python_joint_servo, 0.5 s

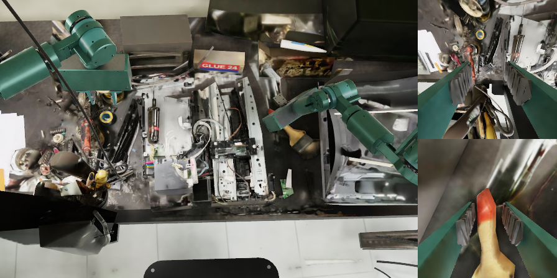R joints -44 78 44 -28 50 45 -12, 586 -208 18, 28 20 -94, 55 -83 -1, 38. L joints 0 72 7 -58 -95 88 -54, 533 256 279, -5 5 -100, -1 -100 -5, 44. Camera 33 14 1331, 34 -1 -94, -3 -100 0
right.servo_j([-0.765, 1.362, 0.759, -0.484, 0.864, 0.787, -0.216])
right.gripper.move(0.038)
left.servo_j([-0.005, 1.248, 0.117, -1.012, -1.658, 1.532, -0.943])
left.gripper.move(0.044)

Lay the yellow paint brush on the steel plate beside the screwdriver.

right.servo_j([-0.761, 1.358, 0.736, -0.520, 0.840, 0.801, -0.120])
right.gripper.move(0.034)
left.servo_j([-0.001, 1.249, 0.121, -1.013, -1.653, 1.529, -0.939])
